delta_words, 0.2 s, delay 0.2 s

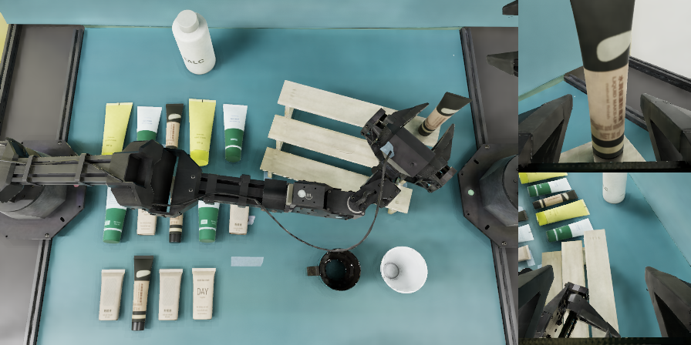R 257 374 258, -79 50 35, 41 0 91, 62. L 275 604 259, 71 3 71, 71 0 -71, 47. Camera 778, -3 96 27, 100 3 0

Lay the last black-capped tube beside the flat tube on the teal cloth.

R right 0 L down 3 tipaway 0 close 1
